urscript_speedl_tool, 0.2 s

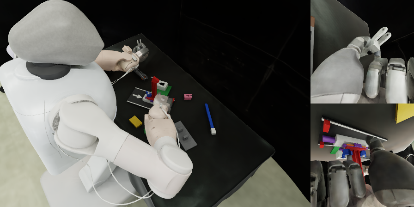R 1 883 666, -10 91 40, -56 28 -78, 58, tips -54 -63 201, -50 -133 201, -22 -78 97, -3 -80 91, 16 -85 80. L -109 853 1127, -17 1 98, 98 -2 17, 19, tips -41 82 194, -41 112 195, -25 78 97, -3 80 93, 15 86 83. Camera 950, -1 79 61, 100 1 0

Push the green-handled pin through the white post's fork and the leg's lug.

speedl(in_tool([-0.002, 0.058, -0.001, 0.06, -0.19, 0.27]), a=5) # right
rq_move(93) # right
set_thumb([0.000, 0.000, 0.000]) # right
set_index([0.000, 0.000, 0.000]) # right
set_middle([0.000, 0.000, 0.000]) # right
set_ring([0.000, 0.000, 0.000]) # right
set_little([0.000, 0.000, 0.000]) # right
speedl(in_tool([0.000, 0.000, 0.000, 0.00, -0.01, 0.01]), a=5) # left
rq_move(249) # left
set_thumb([0.000, 0.000, 0.000]) # left
set_index([0.000, 0.000, 0.000]) # left
set_middle([0.000, 0.000, 0.000]) # left
set_ring([0.000, 0.000, 0.000]) # left
set_little([0.000, 0.000, 0.000]) # left
